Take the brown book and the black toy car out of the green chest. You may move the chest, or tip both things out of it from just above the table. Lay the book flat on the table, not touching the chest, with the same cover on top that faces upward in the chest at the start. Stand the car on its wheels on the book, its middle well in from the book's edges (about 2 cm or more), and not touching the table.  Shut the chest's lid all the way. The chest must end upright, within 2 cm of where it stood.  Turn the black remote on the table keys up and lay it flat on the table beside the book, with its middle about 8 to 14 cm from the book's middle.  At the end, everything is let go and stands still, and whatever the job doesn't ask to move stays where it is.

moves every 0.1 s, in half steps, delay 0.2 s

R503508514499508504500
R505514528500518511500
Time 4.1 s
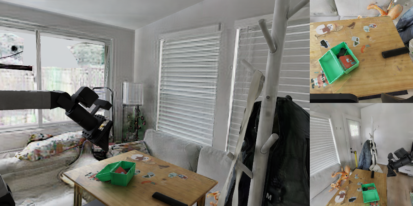C507 R453573446556566550566500425074

R515536562500544525500
R525564589499568540500
R530588610499590551500
R535594619500606553500
R540582620503608545500
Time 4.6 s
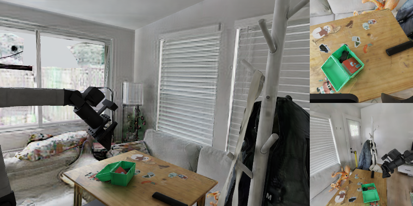C507 R454577458555574539553506415074

R540572615507606538500
R534570592506588530500
R528576573503572522500
R515584543495548517500
R507590525490530514500
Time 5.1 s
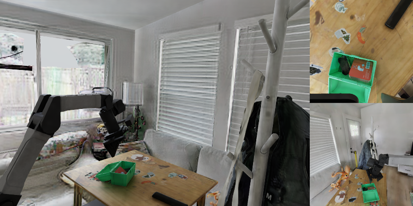C507 R459591480542591507496509401074

R501580510487516511500
R499568503486508509500
R498548501489506506500
R497536499493504505500
R497530499492504503500
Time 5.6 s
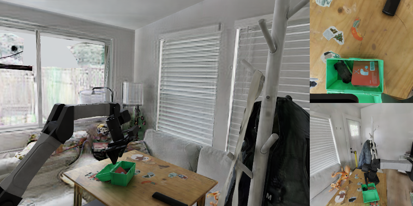C507 R461602485535593498480505402074

R497530497492502503500
R497530497492502503500
R497530497492502503500
R497530497493502505500
R497526497493502505500
R497516497
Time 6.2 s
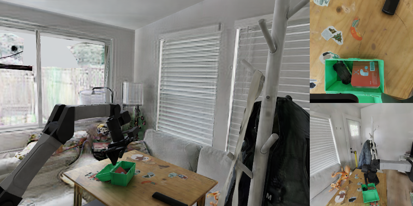C507 R461604485535594497479504402074

R497504499
R500494500
R500492500
R500492500
R501492502
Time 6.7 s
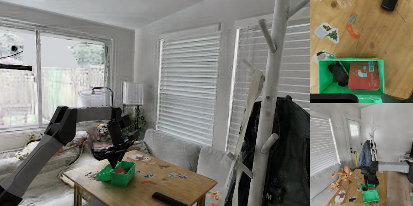C507 R460607484533594493478501402074

R503494501
R501496502
hold
hold
R500506500
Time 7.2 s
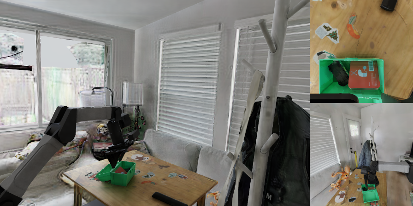C507 R460607484533594494478501402074

R500514500
R497524499498500501500
R493534492495500504500
R492532488493500505500
R491528486495500504500
R492524482
R490520478
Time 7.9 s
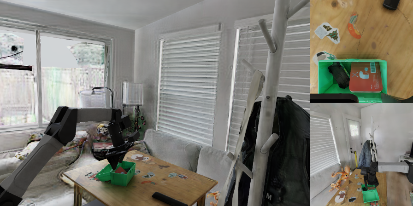C507 R461610485534594494478502402074

R492504482
R492502484
R492504484
R495498487
R497494491
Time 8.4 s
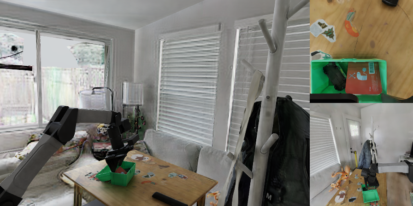C507 R460613484533594493478500402074

R496490495
R497490499
R498492501
R500494500
R500496500
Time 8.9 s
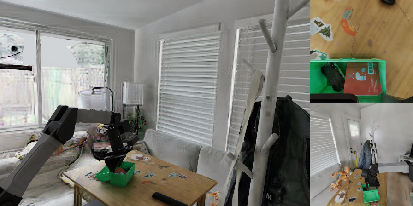C507 R459613483533594492478499402074

hold
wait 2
R500508500
R504514499
R508520497
R511520496
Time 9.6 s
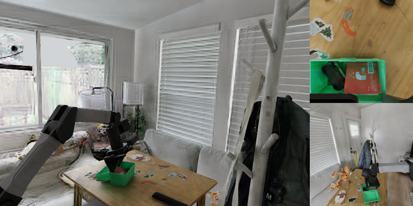C507 R459613483533594492478500402074

R515522495
R519522493
R517520494
R514520493
R509520495
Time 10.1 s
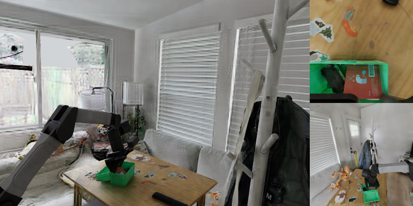C507 R460615483534594494479501402074

R507520495
R507520495
R507518495
R507518495
R505518496
R502518499
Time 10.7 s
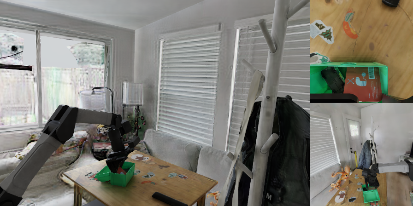C507 R461615483534594494479501402074

R499518498
R499514498
R499508498
R500506500
R499506498
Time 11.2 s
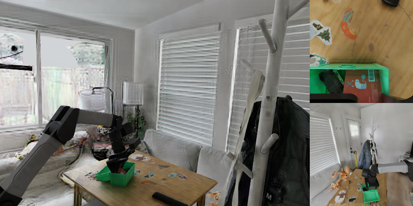C507 R462616482533594493479501402074

R500506500
R500506500
R500506500
R500504500
R500506500
R500504500
R500504500
R500504500
R500504500498502501495
R500504500498502501495
R501504502500502500490
R501502502502502499490
R501502502500502500495
R501504502500502500490
R501504502500502500495
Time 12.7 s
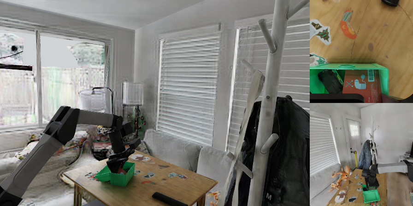C507 R462616482532594493479500402067

R501502502499502498495
R503496501501502497495
R503490501503502497505
R503480503505500496500
R505472502507500495500
R506456504510500492500
R504440505514500491500
R506422504517500488500
R506406506520500485500
R504384505523500481500
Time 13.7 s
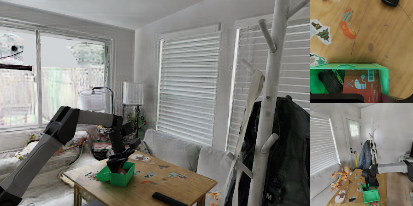C507 R462616482533594493479500402067

R503364503527500480500
R499336498532500476500
R495318493537500472500
R511328490535494467500
R526346489530488464500
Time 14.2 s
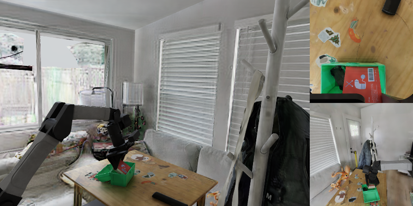C507 R462605483538592501479509403067

R569404486515472457500
R602456483502460451500
R625492475488450443500
R629504470480444441500
R629504476474438439500
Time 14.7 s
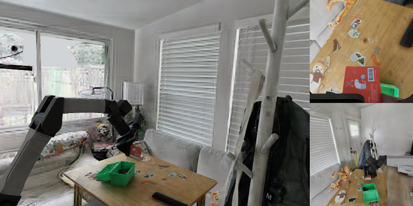C507 R478591487560577523497530405067

R630512484473434440500
R621538487468434445500
R614556492467436448500
R573578496470448468500
R536590500472458486500
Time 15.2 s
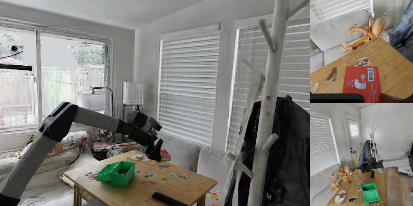C507 R512597484577549541538515409067

R505574509480472498500
R497548516489480500500
R500506517499488496500
R503482516502492493500
R505472513504496492500
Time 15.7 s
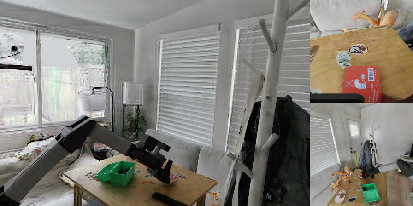C507 R518623481569556546556500417067

R504474511502496495500
R501480510
R501488510501498497500
R500494511
R499500509500498500500
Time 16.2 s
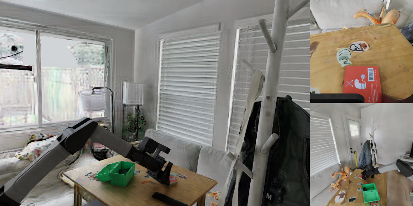C507 R519625482568556547557499418067

R496500508
R496498508
R496498506
R496498506
R494498506
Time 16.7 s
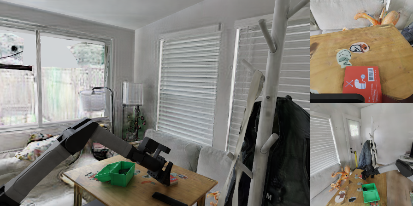C507 R519625482569555547557499418067

R494498506
R494498506
R495498504
R495498504
R497498503
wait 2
R500498500500500500514
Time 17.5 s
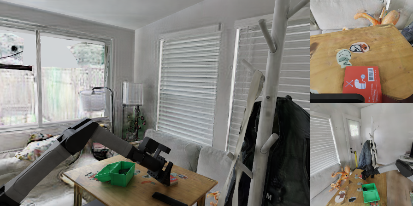C507 R519625482568556547557499418067

R500498500500500500507
R500498500500500500505
R503490503
R503490503
R503492503
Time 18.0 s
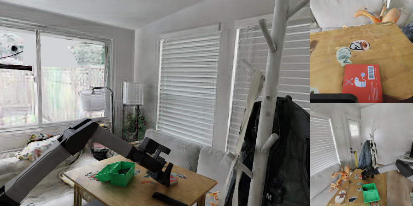C507 R519626482568557547557499418074

R505474502504500494500
R505456502506500492500
R508414504510500486500
R510372505514502480500
R513358483517524483500
R518344460520544485500
R520370419520578495500
R522410386519604506500
R523444367519624512495
R530448362520632508495
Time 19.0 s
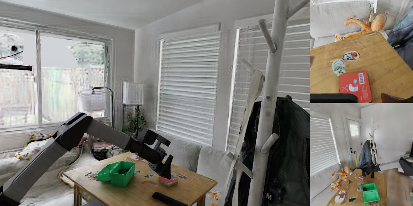C507 R520614476576556534540502408074

R546434376520630497490
R551450380519624493490
R545492404514598491500
R539522431509576490500
R527524461507548491500
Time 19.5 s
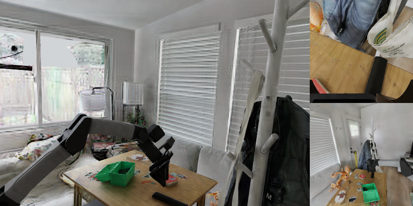C507 R519612453568570478468501405057

R524512483506528487500
R520486491505516485500
R519468493504510486500
R519466493504508486500
R519468493504506488500
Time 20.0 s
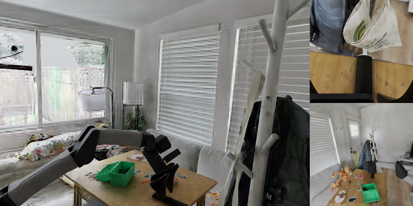C507 R520622448559571463447500415057

R516470492502506489500
R514470493502506489500
R514472493501506491500
R510474492502504493500
R509478495502502495500
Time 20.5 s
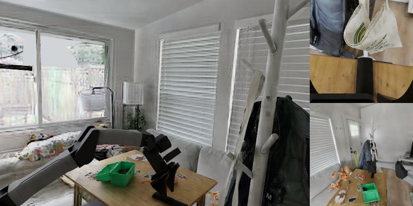C507 R521620448561570462446502416057

R501492496
R499494498
R496494501
R496494501
R496494501
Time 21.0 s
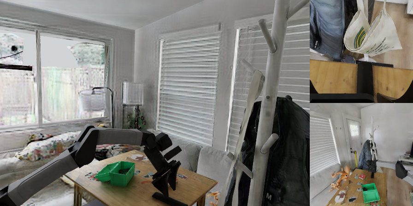C507 R523618447562569462444504417057

R496494501
R496492501
R498492501
R498492501
R501492502
R501494502
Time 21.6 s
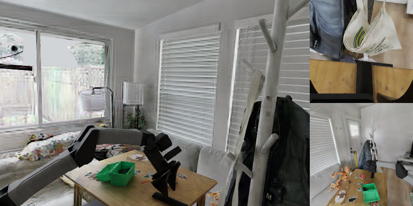C507 R523619446562569461444503417057

hold
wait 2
R502512499499502503500
R501524496
R504536494497504503500
R502552493496504508500
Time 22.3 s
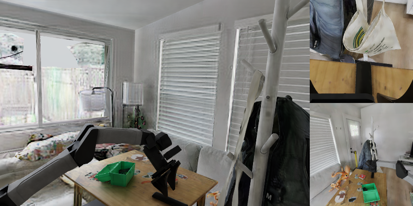C507 R522618446561569461444503417057

R497560491495504510500
R502564493494504508500
R502566493494504508500
R502564493494504508500
R501556491494504508500
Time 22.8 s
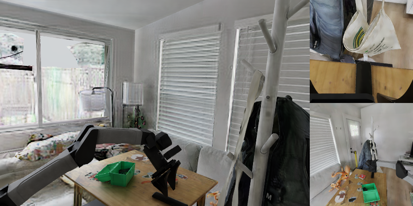C507 R522618446561569461444503417057

R502548493496502506500
R502546493496502506495
R502548493496502506495
R499548492496502506493
R498538494496502506493
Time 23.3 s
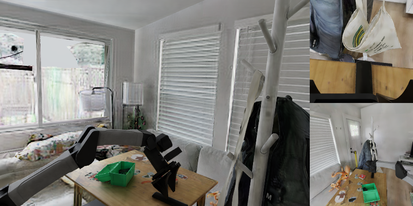C507 R522620446560569461444502417052

R499516496499502503493
R499502498500502500493
R502496499499500498493
R502498499499500498493
R500496500500500500495
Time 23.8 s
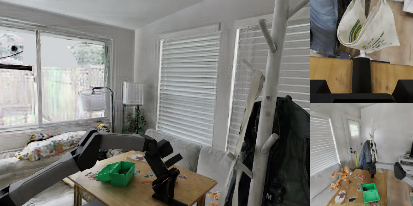C507 R522626445558570459443499418037

R500498500500500500495
R500498500500500500507
hold
hold
hold
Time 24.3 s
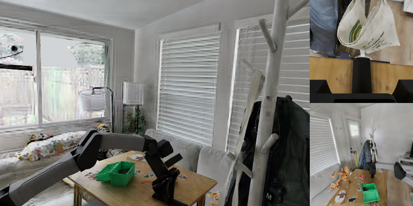C507 R522626445558570459443499418037

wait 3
R503480501501500496500
R504462501504500492500
R508416504507500485500
R508370506514500478500
R510342516514490474500
R509322526515482469500
R500354549509458476500
R486404569500438487500
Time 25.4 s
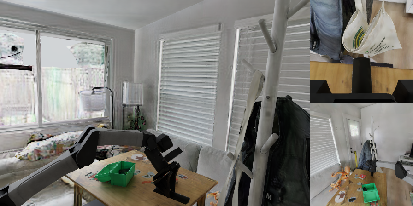C507 R524616447563567462444507418037

R472456584487420498500
R462486598479408505500
R458490610476400504500
R457474614479396501500
R461458613482394496500
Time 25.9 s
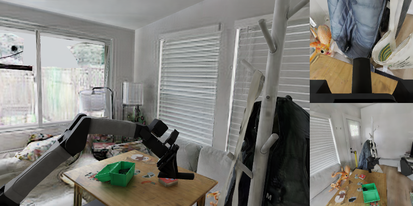C507 R528604458579560488476513404037

R466450614483394493500
R469458606487402492500
R476464606490410491500
R477512584489430500500
R474558566487446507500
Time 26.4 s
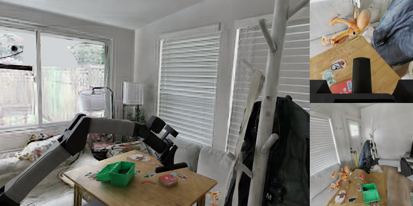C507 R525601474575561527532503405037

R475578545489464510500
R478572533491476510500
R482544527496482506500
R486520526499486503500
R486508526500488500500
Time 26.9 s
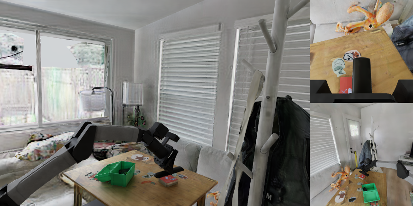C507 R524613480563567538552499415037

R488508525500490500500
R487512524500490500500
R487520524499490503500
R485522522499490503500
R485520522499490503500
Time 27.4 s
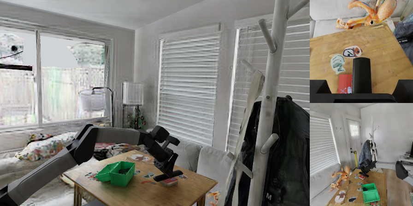C507 R524616480562569538553499415037

R485512522500490500500
R485506522500490500500
R485506522500490500500
R482508521501490502500
R482508521501490502500
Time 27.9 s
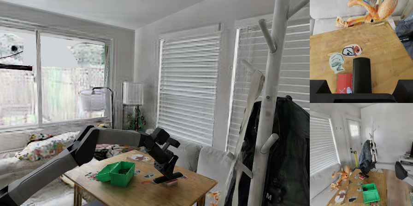C507 R524619480561570538553499415037

R482508521501490502500
R485508518498490501500
R488508513498494501500
R493508505
R497508497
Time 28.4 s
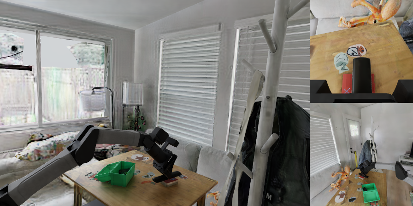C507 R522618483560569540556499417037

R500504494
R502498495
R505494496
R504492499
R504492499
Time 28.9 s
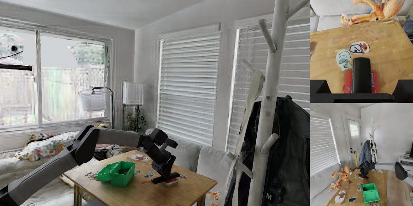C507 R521620484559570540558499418037

R502492499
R502494499
R502494499
R502494499
R502494499
R500494500500500500516
R500494500500500500515
R501494502502500499509
R500494500
R500494500
R500496500
R500494500
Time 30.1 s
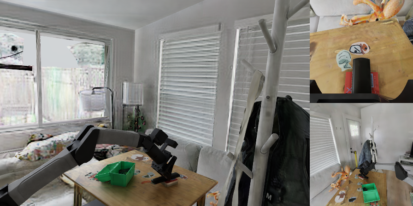C507 R521620484559570540558499418051

R500478500501500497500
R503462501504500494500
R499428498514504493500
R495396498525508491500
R475396488548524504500
R460414476569538516500
R439458453590552539500
R428498440602558555500
R419524439609560568495
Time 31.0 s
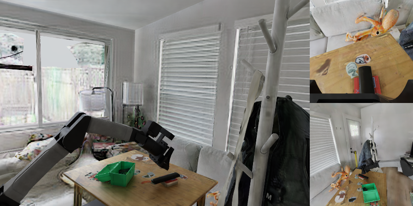C507 R518605483566556550549519415051

R414526447612560571495
R420516460606556567493
R429502468600552561493
R450502471585546551495
R462510471573540544500
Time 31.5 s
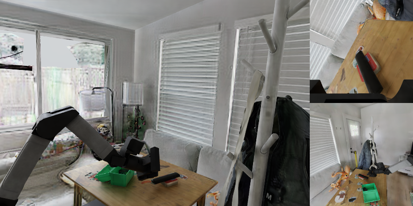C507 R502609473572541556503578438040

R484534478552530535496
R498552484534522524500
R518558496517514517500
R523580500505510520500
R527568505501508515500
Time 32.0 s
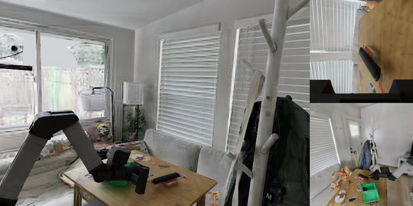C507 R496609471576530558481595474033

R536536511502506506500
R533510510503506501500
R525504506
R517512500
R513516500499504504500
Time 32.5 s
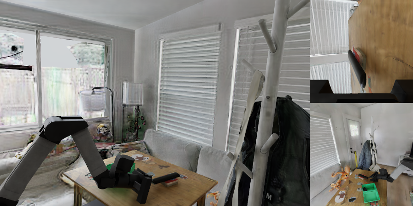C507 R499617473575535556475594475034

R513518500499504504500
R513518500499504504500
R510514499
R506512498
R504504499
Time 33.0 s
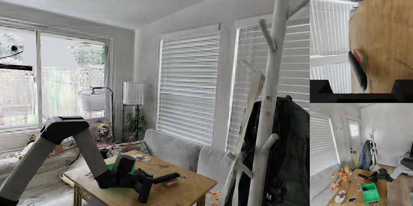C507 R500618473575535556474594476034

hold
hold
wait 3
R508502504
R513504508
R519504512
